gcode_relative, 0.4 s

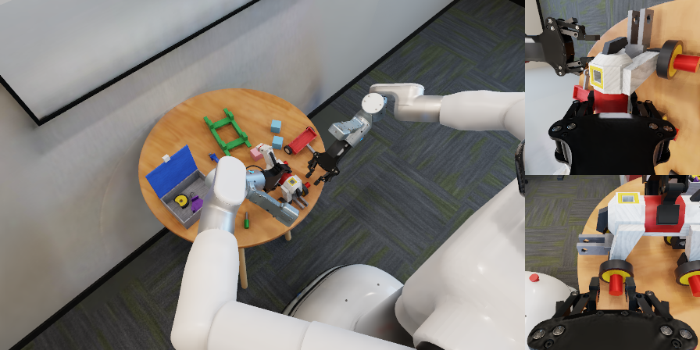R 422 -82 55, -3 86 -52, 100 4 0, 26. L 470 0 84, 2 -72 -69, -1 69 -72, 40. Camera 134 358 932, 38 -33 -86, -64 -77 0

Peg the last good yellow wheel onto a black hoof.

T1 G91 G1 X-0.9 Y0.2 Z0.8 A0.0 B0.1 C0.2 S26.9
T2 G91 G1 X0.1 Y-0.1 Z0.5 A0.0 B0.1 C0.0 S51.7
